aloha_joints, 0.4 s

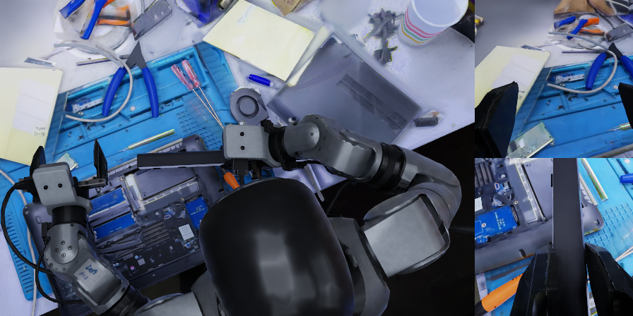R joints -16 -31 31 -41 11 61 33, 197 -2 69, 24 71 -67, 94 -34 -2, 22. L joints 1 11 27 -27 -1 34 -39, 296 217 96, 92 -24 -32, -25 -97 1, 80. Camera 51 39 1032, 14 -6 -99, -38 -92 0
[0.022, 0.196, 0.476, -0.473, -0.013, 0.600, -0.683, 1.00, -0.281, -0.546, 0.534, -0.712, 0.198, 1.061, 0.581, 0.28]

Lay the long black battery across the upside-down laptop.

[0.022, 0.196, 0.476, -0.473, -0.013, 0.600, -0.683, 1.00, -0.544, -0.389, 0.769, -0.497, 0.161, 1.051, 0.615, 0.00]
